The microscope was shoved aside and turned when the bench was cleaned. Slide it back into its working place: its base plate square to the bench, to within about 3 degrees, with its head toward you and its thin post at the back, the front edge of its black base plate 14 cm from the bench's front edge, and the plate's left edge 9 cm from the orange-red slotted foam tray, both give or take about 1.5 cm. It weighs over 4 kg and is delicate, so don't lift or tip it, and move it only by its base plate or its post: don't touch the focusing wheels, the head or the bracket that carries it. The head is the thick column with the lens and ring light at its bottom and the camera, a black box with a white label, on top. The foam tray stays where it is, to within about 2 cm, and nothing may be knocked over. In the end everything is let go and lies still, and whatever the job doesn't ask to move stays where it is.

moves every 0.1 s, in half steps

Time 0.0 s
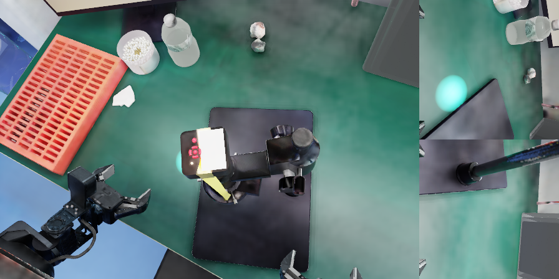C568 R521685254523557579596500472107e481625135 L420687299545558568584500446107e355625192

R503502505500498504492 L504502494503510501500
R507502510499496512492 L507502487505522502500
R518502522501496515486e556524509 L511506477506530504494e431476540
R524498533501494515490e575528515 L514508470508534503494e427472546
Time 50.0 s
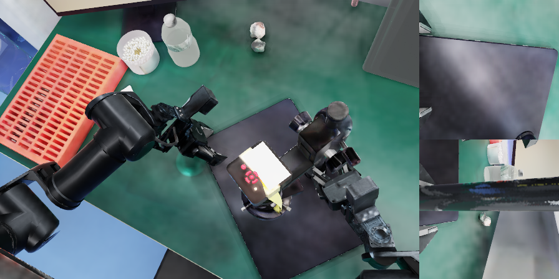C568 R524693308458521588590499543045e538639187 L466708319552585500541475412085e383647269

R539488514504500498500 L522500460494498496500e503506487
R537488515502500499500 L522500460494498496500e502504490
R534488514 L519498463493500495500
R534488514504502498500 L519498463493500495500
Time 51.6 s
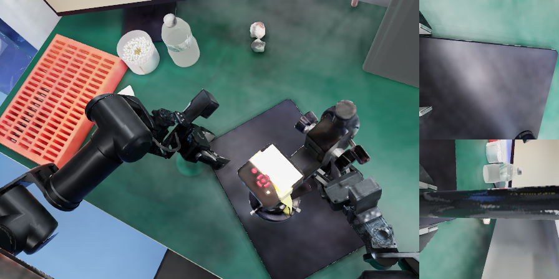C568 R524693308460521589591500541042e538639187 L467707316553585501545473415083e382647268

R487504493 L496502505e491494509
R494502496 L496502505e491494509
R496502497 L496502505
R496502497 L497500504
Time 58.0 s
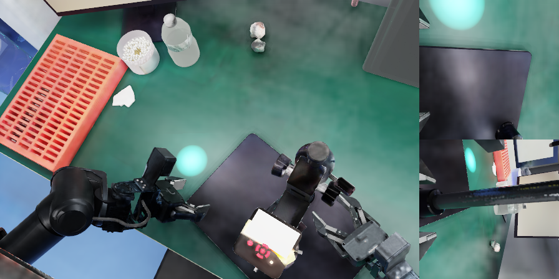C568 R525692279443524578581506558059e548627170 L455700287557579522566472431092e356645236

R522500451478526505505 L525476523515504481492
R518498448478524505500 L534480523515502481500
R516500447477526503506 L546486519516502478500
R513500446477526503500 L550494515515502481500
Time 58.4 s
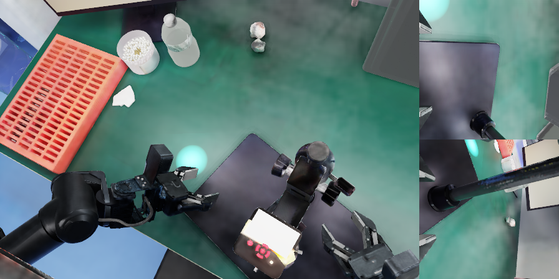C568 R530691269462537585592517534065e554613161 L463695293570565531560471426083e354644237

R509502444478524505500e517442471 L554498508515502481500
R508504444478524505500e516444478 L557496507514502479500
R503508445478526505505 L558502499514504479500
R498508443478524505505 L558502499514504479500
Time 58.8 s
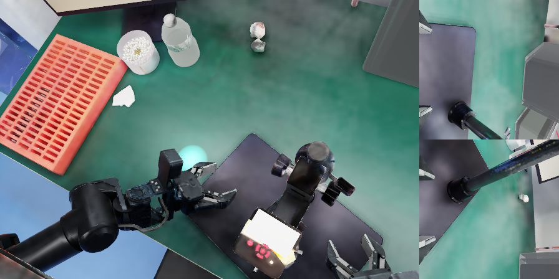C568 R533692259478549584596524512069e558602158 L475694295579549536554471421083e359646237

R494508445478524505505 L558504495513502478500
R492510446478526505500 L558504495513502478500
R487512448478526505500 L557508489514502479500
R483514448478524505500 L558504491515502481500
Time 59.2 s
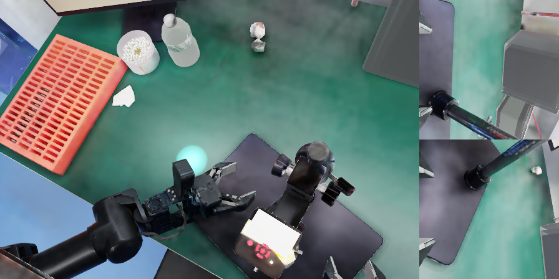C568 R533694249493561579596526488072e560595158 L487695295586531540548472417083e367649235

R478516453479526506506 L557506484514502479505
R475520456479526506506 L556502487514502479505
R473520464480526506506 L552508483511502483505
R476518474482524505500 L546504485509502487500
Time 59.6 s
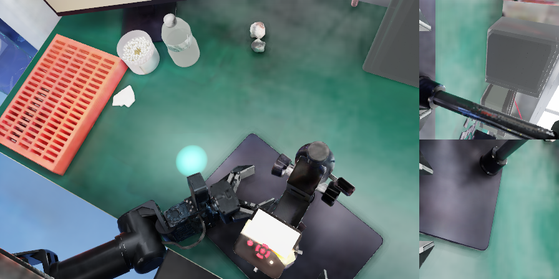C568 R530698241505571570591526467078e560595157 L496695292590516541544474414088e377652234

R481512485489516505500 L530504489505502493500e524506528
R485510492489516505500 L525500492e510504533
R487512493486518503500 L523502493
R486508498490516503500 L522500491
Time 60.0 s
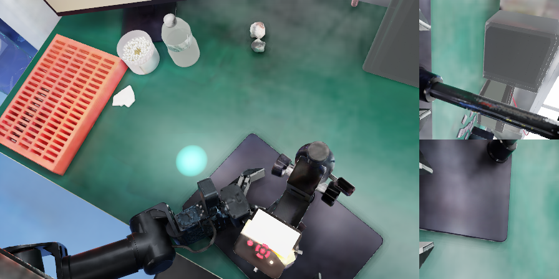C568 R527701238512579560584524452079e556600154 L503696290591512540542474413089e382653238

R490502503495510503500 L515498494
R492504502495510503500 L511498495e501500524
R494506501492514502500 L511500495e501500529
R492506502490516503500 L512500494
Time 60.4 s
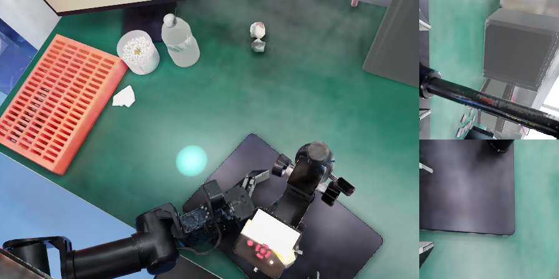C568 R526703237517583554579522443079e554604153 L505696289591512541542474413089e383653241

R493502504492512502500 L511500495
R493502504492512502500 L509500495
R495504503488516504500 L511498495e505500518
R496500505495510503500 L507498496e501500520
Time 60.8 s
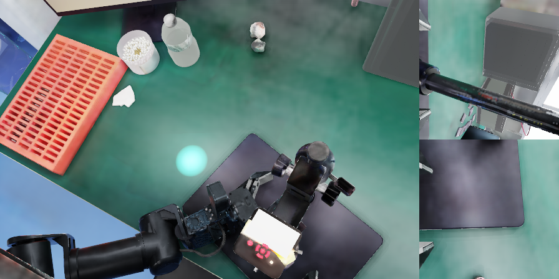C568 R524704237520587545573518434079e551608152 L507696289591512541543474413089e384653243

R497494508
R500496504
hold
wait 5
Re481508480
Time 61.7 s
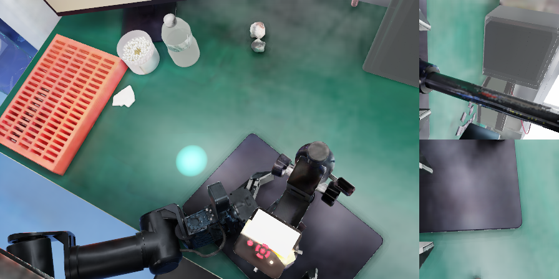C568 R524704238520587546572519433079e551609152 L507696288591512540542474413089e384653244

Re460516462
R498502496e447520453
R499502494e441522454
R501502493e433524453
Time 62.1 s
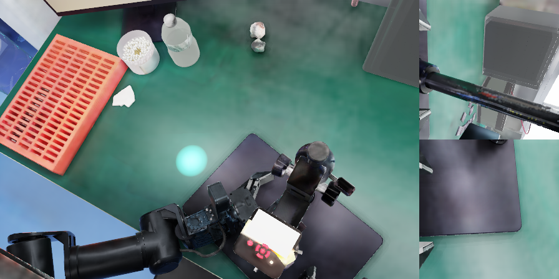C568 R523704239519586547573519434079e542613145 L507696288591512540542474413089e384653244

R507502492e424526453
R509502491e418528454
R511502490e414528459
R510502488e409530463
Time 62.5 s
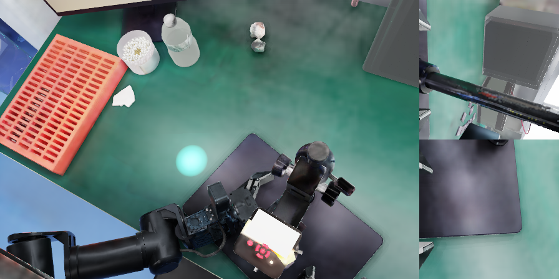C568 R523704239519586547573520434079e531617139 L507696288591512540542475413089e384653244

R511502490e406530470
R508504489e405532477
R506504490e401532483
R506502490
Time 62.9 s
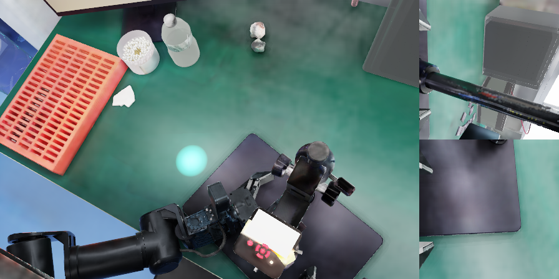C568 R524704239520586547572519434079e518622136 L507696288591512540542475413089e384653244

R504502491
R503504492
R500504496
hold
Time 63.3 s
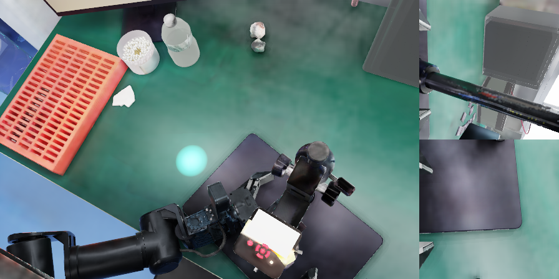C568 R524704238520587546572519433079e515623135 L507696288591512540542474413089e384653244

hold
hold
hold
hold
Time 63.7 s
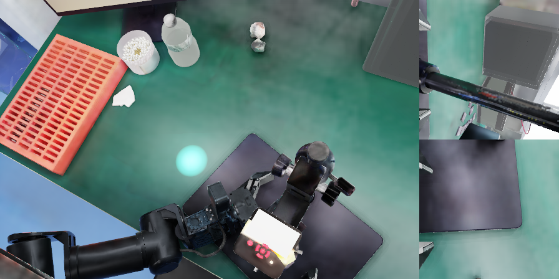C568 R524704238520587546572519433079e514623135 L507696288591512540542474413089e384653244

hold
hold
R500502500 L509500504
R500506500 L518500509
R500512500 L532496515
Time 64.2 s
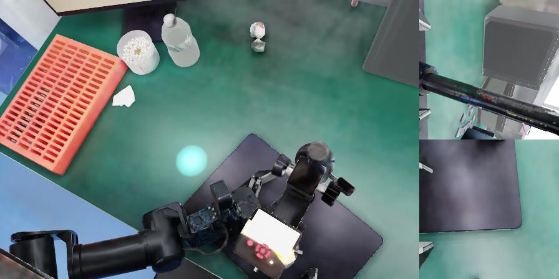C568 R524705238520586546572519434079e513624136 L509696290591512541542475413089e387653245

R499518503 L540498518
R497518504 L544498520e542498534
R495516507 L545498522e542496539
R493512508 L541494519
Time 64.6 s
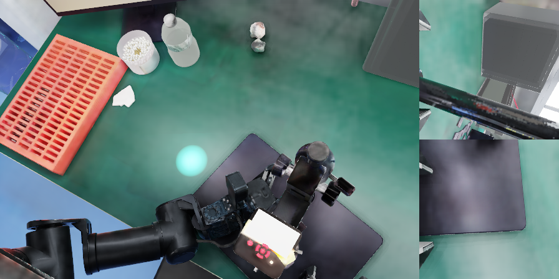C568 R524707239520586546572519434079e513626137 L517696294590513541543474413089e394653250

R493506508 L533494517
R496504505 L518496513
R496504502 L508496512
R495502503 L502498513e500494527
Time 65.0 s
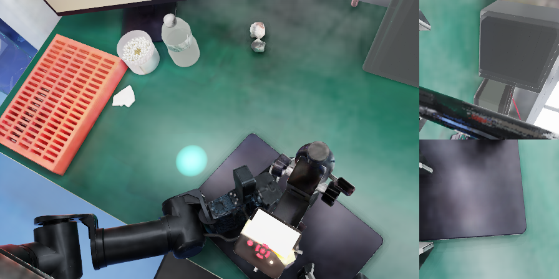C568 R523708240520586546572518433080e512627138 L520696297590512541543474413089e398652252

R491502505 L499498512e499494530
R488500506502500504500 L498498510503500501500
R485498510 L495498516
R483496511503498505500 L492498520502496499500
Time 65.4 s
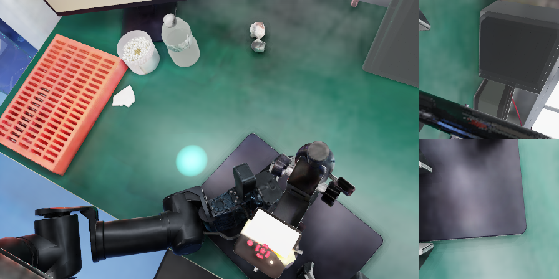C568 R523708240521587545572518433082e512627138 L520696297591512540542474413090e397652255

R480494514505498506500 L490498525
R478494518505496506500 L487500531501494502500e495494525
R475494522505496506500 L482500536501492502500e492494529
R473492527505496506500 L478498540503492501500
